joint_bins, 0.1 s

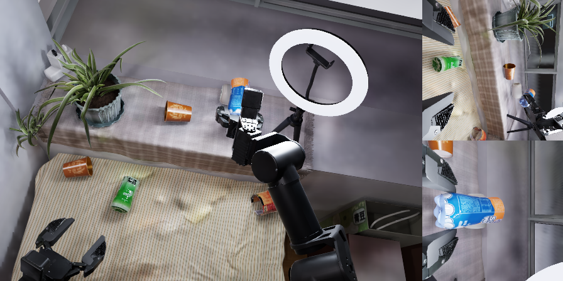R joints -61 -20 45 -70 -73 43 -44, 736 -125 308, 81 1 -59, 1 -100 0, 66. L joints 54 23 18 -149 24 22 -11, 330 228 267, 87 -32 -38, -35 -94 0, 82. Camera 167 24 1144, 47 -8 -88, 11 -98 15

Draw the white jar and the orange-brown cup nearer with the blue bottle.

128 128 128 128 128 128 128 185 128 128 128 128 128 128 128 255
